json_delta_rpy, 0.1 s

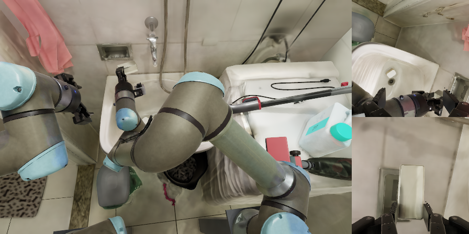R 693 153 97, 97 12 -22, -21 -12 -97, 41. L 439 237 248, 50 -1 -87, 82 32 47, 87. Camera 80 6 757, 48 -10 -87, -11 -99 6

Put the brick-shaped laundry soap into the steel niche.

{"right": {"position": {"x": 14.0, "y": 15.0, "z": -1.2}, "rotation": {"roll": 0.4, "pitch": -3.1, "yaw": 1.0}, "grip": 0.01}, "left": {"grip": 1.00}}
